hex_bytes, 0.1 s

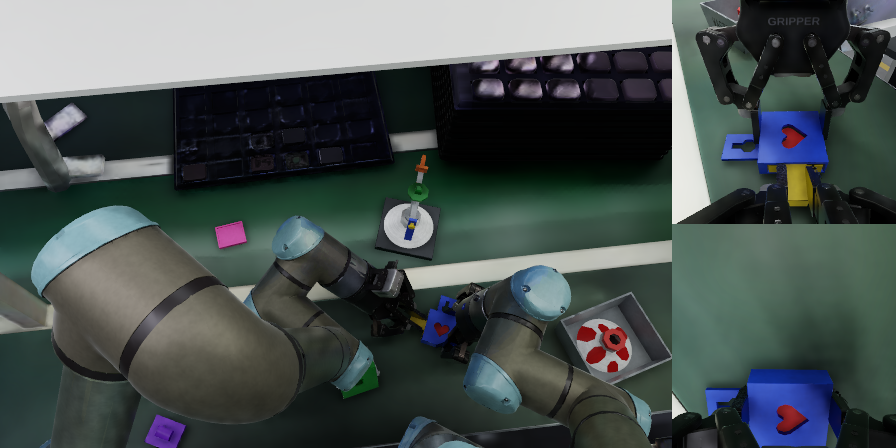R 203 1006 264, -23 97 8, -32 0 -95, 63. L 147 1000 281, 70 67 -25, -34 0 -94, 18. Camera 1024, 0 90 43, 100 0 0

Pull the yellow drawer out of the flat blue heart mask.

8008008008008008006687DE7FB7DD800800800E1A
